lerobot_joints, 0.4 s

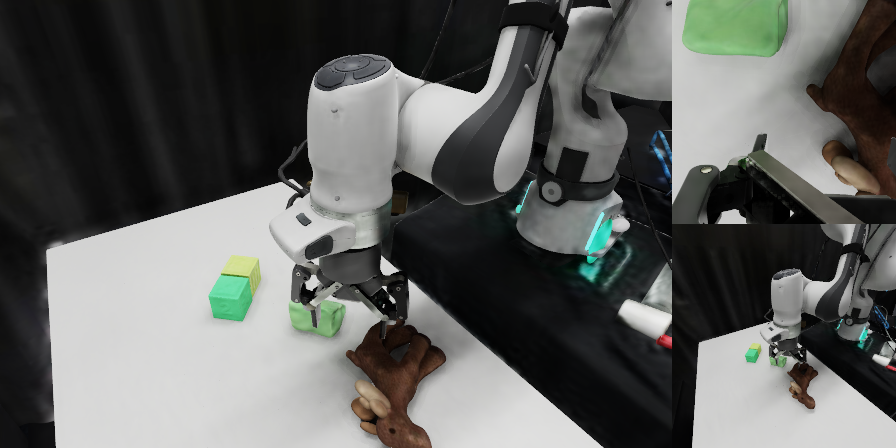R joints -4 15 6 -139 -5 154 -39, 489 23 104, -1 1 -100, -72 70 1, 85. Camera 701 343 537, -42 -71 -56, -86 52 -1
{"j1.pos": -3.7, "j2.pos": 14.7, "j3.pos": 6.0, "j4.pos": -138.6, "j5.pos": -5.0, "j6.pos": 154.0, "j7.pos": -39.4, "grip.pos": 100}

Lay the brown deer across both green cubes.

{"j1.pos": -0.5, "j2.pos": 12.9, "j3.pos": 6.8, "j4.pos": -141.7, "j5.pos": -6.2, "j6.pos": 155.7, "j7.pos": -33.8, "grip.pos": 99}
